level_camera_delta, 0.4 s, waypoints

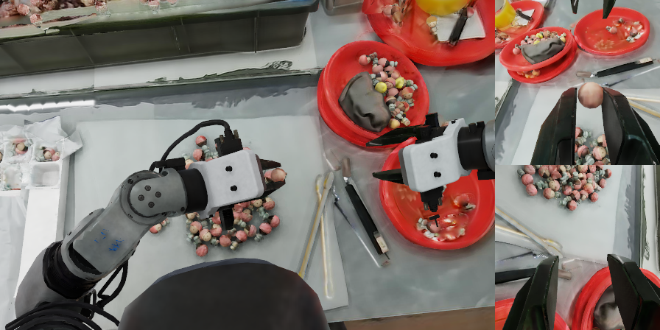R 170 524 172, -71 69 12, -22 -38 90, 35. L 35 512 145, 85 44 28, 21 19 -96, 17. Camera 675, 0 95 30, 100 0 0

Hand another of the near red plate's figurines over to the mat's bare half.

R582551498519480452501 L378568450480476506483
